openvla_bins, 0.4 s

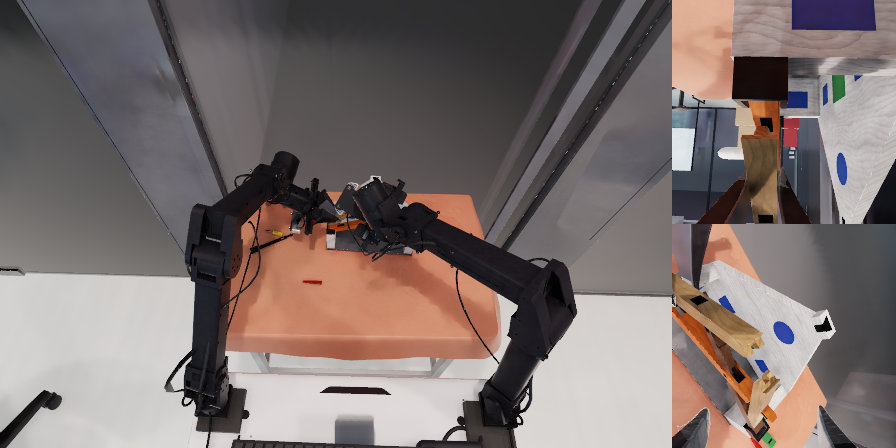R 100 -31 945, 0 -22 98, 50 -85 -18, 59. L 4 -20 1037, 84 36 41, 8 -82 56, 16. Camera 991, 0 -57 -82

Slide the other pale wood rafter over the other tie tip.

128 128 128 128 128 128 187 135 129 129 128 129 128 0
